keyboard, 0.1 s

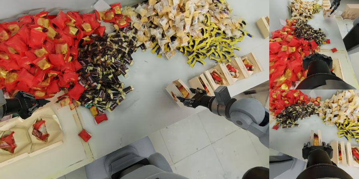R 375 712 137, -30 88 38, 77 0 63, 60. L -209 669 78, 48 85 22, 42 0 -91, 0. Camera 801, 19 96 20, 98 -19 0

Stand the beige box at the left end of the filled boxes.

R> d10 f3 s1 e2 x1
